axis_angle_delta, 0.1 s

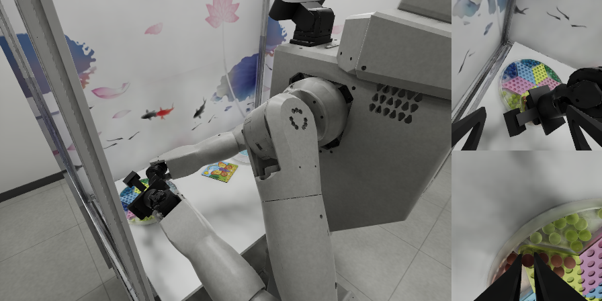R 464 339 35, 3 14 -99, 77 63 11, 13. L 386 403 230, 89 4 -46, 21 -92 34, 89. Camera -262 582 830, 63 -54 -56, -65 -76 0

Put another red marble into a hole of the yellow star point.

right position: 0.0 0.1 0.1; rotation: -0.36 -0.63 0.69 0.5; gripper: 2.8
left position: 0.0 0.2 0.1; rotation: 0.45 -0.47 0.76 0.4; gripper: 9.0
